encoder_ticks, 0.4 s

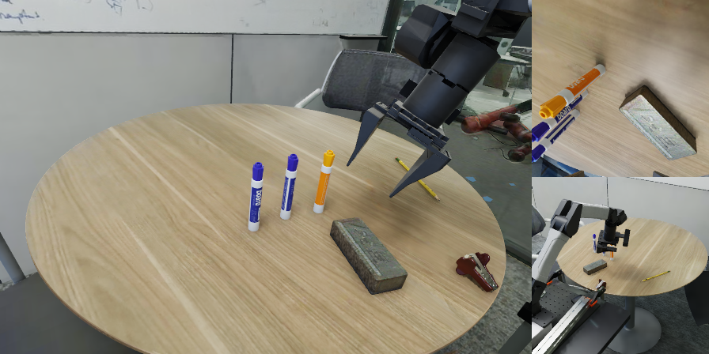R joints -4 137 115 -56 -20 60, 494 62 131, 23 33 -92, -84 -41 -35, 68. Camera 268 403 334, 71 -50 -51, -53 -84 8
2006,3605,3356,1416,1820,2734,68

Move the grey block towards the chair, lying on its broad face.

2094,3490,3181,1515,2032,2474,74
